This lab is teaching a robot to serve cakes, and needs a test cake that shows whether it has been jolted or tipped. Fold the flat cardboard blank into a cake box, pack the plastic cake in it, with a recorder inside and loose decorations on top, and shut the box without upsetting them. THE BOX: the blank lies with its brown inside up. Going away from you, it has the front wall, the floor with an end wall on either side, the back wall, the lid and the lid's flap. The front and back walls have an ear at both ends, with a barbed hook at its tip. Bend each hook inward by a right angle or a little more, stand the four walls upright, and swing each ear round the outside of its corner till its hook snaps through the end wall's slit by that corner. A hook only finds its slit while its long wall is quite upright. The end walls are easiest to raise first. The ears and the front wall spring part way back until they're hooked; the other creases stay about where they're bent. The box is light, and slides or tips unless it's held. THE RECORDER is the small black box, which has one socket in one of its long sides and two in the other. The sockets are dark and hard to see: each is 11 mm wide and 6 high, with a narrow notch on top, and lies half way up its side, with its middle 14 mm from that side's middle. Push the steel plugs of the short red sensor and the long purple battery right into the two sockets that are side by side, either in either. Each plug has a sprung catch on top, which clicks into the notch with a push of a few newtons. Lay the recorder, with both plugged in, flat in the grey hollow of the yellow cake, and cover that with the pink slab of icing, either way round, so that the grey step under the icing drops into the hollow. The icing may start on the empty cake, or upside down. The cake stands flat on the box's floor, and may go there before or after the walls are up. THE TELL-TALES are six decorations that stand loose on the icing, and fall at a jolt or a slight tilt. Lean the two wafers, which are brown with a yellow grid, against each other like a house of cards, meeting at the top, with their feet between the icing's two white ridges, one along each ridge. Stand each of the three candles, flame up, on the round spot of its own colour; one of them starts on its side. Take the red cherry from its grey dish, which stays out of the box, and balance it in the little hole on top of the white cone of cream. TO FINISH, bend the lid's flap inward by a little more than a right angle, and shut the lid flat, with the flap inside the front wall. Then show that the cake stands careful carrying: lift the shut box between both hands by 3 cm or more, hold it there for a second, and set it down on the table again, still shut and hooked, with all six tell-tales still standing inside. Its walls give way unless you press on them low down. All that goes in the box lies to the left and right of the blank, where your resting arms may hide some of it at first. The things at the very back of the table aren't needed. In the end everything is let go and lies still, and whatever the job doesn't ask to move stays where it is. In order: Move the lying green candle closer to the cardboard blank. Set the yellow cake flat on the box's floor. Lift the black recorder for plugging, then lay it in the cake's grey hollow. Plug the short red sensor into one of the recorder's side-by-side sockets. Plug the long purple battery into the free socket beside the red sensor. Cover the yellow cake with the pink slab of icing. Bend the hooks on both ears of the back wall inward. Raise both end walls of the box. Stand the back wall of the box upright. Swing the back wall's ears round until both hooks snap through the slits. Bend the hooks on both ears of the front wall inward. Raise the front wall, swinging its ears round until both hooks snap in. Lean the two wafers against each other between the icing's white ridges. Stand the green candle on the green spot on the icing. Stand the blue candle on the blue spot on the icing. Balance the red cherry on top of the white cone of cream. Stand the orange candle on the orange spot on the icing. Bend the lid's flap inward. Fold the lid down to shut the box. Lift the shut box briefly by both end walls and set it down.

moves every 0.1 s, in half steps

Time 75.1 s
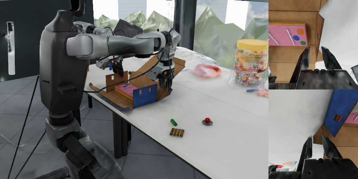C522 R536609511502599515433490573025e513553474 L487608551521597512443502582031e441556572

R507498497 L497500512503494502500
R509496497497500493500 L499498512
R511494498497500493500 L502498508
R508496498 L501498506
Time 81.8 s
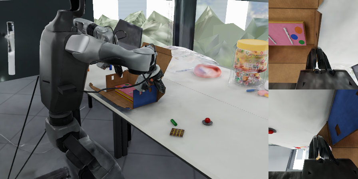C522 R534610507544587522452502588003e509560452 L488608553521597513444501583002e442553572

R497502501505498496498
R497502501510494490498
R497502501515486479498
R497502501517482471498
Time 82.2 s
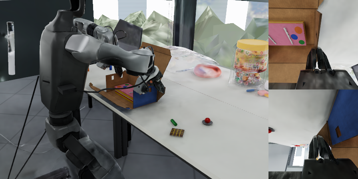C522 R534610507549582530448500586003e507561449 L488608553521597513444501583002e442553572

R496502499521486466498
R494502498522492464498
R494500498519496469498
R494500498513496477498
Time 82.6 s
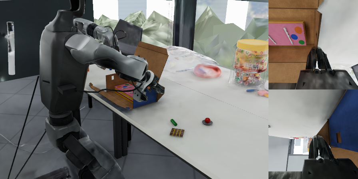C522 R534610507562567541445499584003e504563444 L488608553521597513444501583002e442553572

R494502498506498487498
R494502498502498494498
R494504498
R494504498
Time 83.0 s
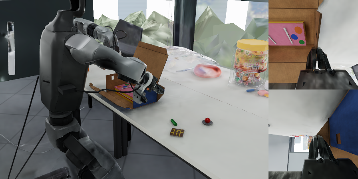C522 R534610507564564542445500584003e503564443 L488608553521597513444501583002e442553572

R494504498
R494504498
R496504499
R496504499
